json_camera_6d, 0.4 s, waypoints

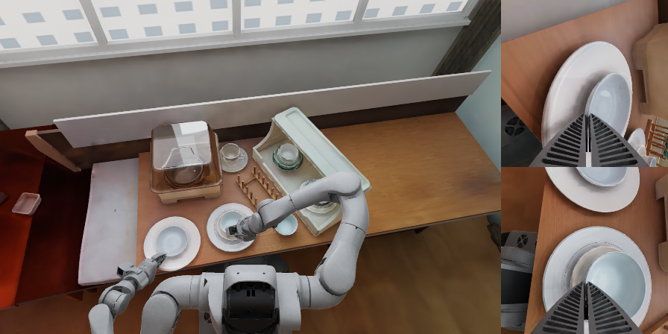R -67 305 1386, -34 33 88, -23 -94 26, 2. L -393 400 1361, 23 -18 96, 24 -94 -23, 3. Camera 1414, 3 -55 -84
{"right": {"position": [-0.067, 0.305, 1.386], "rotation": [-0.912, 0.111, -0.394, -0.227, -0.938, 0.261], "gripper": 0.002}, "left": {"position": [-0.393, 0.400, 1.361], "rotation": [-0.943, -0.284, 0.177, 0.240, -0.943, -0.232], "gripper": 0.003}}

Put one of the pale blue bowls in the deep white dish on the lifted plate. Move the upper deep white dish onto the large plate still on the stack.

{"right": {"position": [-0.066, 0.304, 1.388], "rotation": [-0.914, 0.112, -0.391, -0.225, -0.940, 0.257], "gripper": 0.022}, "left": {"position": [-0.392, 0.403, 1.361], "rotation": [-0.941, -0.286, 0.180, 0.242, -0.942, -0.231], "gripper": 0.020}}
